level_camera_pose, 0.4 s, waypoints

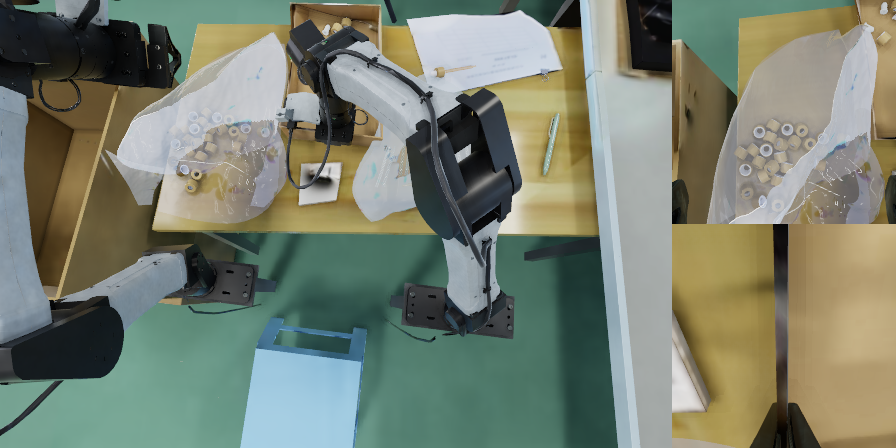R 1 671 314, 1 100 2, 13 -2 99, 4. L -264 422 312, 7 82 56, 99 0 -12, 98. Camera 715, 0 98 19, 100 0 0
R500668329501600502513498599004 L434606328507582556599500488098

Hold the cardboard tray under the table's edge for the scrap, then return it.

R500664329500600503513497599083
